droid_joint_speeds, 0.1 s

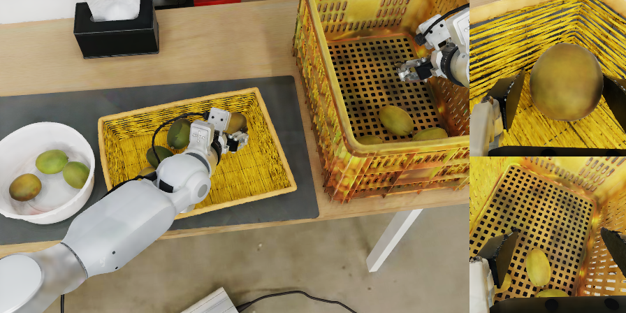R joints 76 50 -132 69 107 -27 -16, 735 -431 274, 71 1 -71, 31 -91 29, 79. L joints -17 -75 71 -62 -100 13 -19, 768 -76 36, 71 -40 -58, -46 -89 6, 66. Camera 170 -6 1003, 47 -6 -88, -12 -99 0

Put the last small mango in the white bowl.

[0.34, -0.03, 0.28, 0.61, 0.86, -0.30, 0.78, 0.22, 0.00, 0.02, -0.02, -0.02, -0.01, -0.02, 0.02, 0.49]
